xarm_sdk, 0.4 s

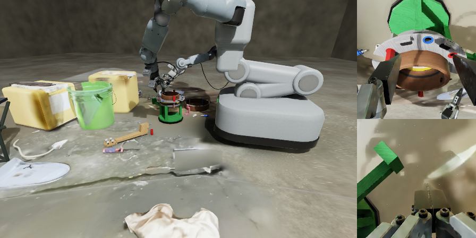R 531 -251 176, 54 22 -81, 30 -95 -6, 0. L 433 94 268, -6 -49 -87, 99 -14 1, 56. Camera 43 1275 603, 20 -89 -40, -98 -22 0
right.set_servo_cartesian([530.8, -251.2, 175.9, -175.5, -35.4, 14.7])
right.set_gripper_position(0)
left.set_servo_cartesian([433.0, 93.9, 268.3, 179.4, 29.9, 81.6])
left.set_gripper_position(472)

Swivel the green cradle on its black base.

right.set_servo_cartesian([554.7, -204.7, 148.9, -179.4, -30.5, 2.2])
left.set_servo_cartesian([444.2, 163.1, 235.8, 179.7, 30.1, 85.0])
left.set_gripper_position(502)
